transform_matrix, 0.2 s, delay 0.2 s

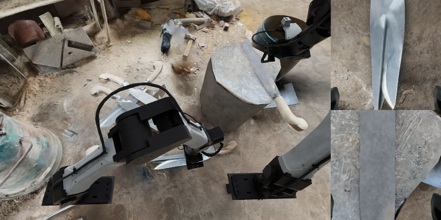R 445 -422 401, 39 -5 -92, 6 -100 8, 96. L 144 -92 114, 3 -4 -100, -98 -17 -2, 97. Camera -23 45 820, 49 -4 -87, -3 -100 3
right matrix: 0.920 0.063 0.386 0.445 0.087 -0.995 -0.045 -0.422 0.381 0.075 -0.921 0.401; gripper: 0.096
left matrix: 0.172 -0.985 0.027 0.144 -0.984 -0.173 -0.040 -0.092 0.044 -0.020 -0.999 0.114; gripper: 0.097

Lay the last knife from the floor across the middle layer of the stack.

right matrix: 0.925 0.068 0.373 0.445 0.083 -0.996 -0.026 -0.420 0.370 0.055 -0.927 0.397; gripper: 0.098
left matrix: 0.143 -0.988 0.053 0.149 -0.989 -0.145 -0.040 -0.095 0.048 -0.047 -0.998 0.091; gripper: 0.098
